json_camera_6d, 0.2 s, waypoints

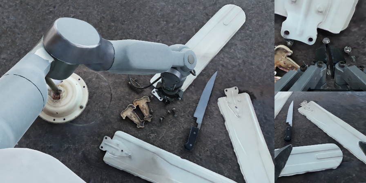R 256 309 914, 36 -46 81, 89 44 -14, 101. L 101 41 1222, -4 42 90, 92 36 -13, 5. Camera 1172, 0 -35 -94
{"right": {"position": [0.256, 0.309, 0.914], "rotation": [0.299, -0.769, -0.565, 0.886, 0.444, -0.136], "gripper": 0.101}, "left": {"position": [0.101, 0.041, 1.222], "rotation": [0.379, -0.832, 0.406, 0.925, 0.358, -0.130], "gripper": 0.005}}

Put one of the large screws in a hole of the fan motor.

{"right": {"position": [0.256, 0.309, 0.914], "rotation": [0.299, -0.769, -0.565, 0.886, 0.444, -0.136], "gripper": 0.101}, "left": {"position": [0.103, 0.042, 1.222], "rotation": [0.379, -0.828, 0.414, 0.925, 0.359, -0.129], "gripper": 0.017}}
